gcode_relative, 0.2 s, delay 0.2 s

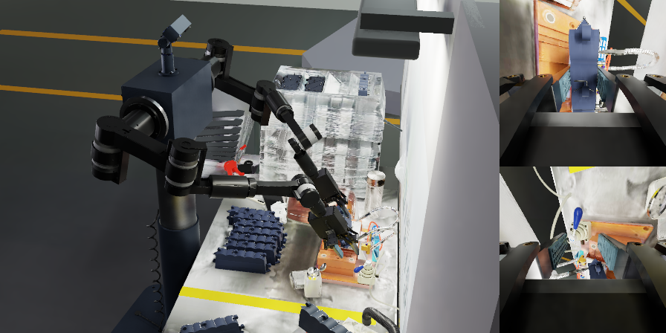R 716 -82 160, 42 31 -85, -89 -3 -45, 49. L 645 112 165, 45 26 -85, 84 21 51, 34. Base. Head 8 45. Camera 989 -1756 1425, -30 82 -49, 94 35 0

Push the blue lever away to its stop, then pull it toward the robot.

T1 G91 G1 X3.3 Y-5.2 Z-6.1 A0.4 B0.4 C-1.2 S50.0
T2 G91 G1 X0.0 Y0.0 Z0.0 A0.0 B0.0 C0.0 S28.7
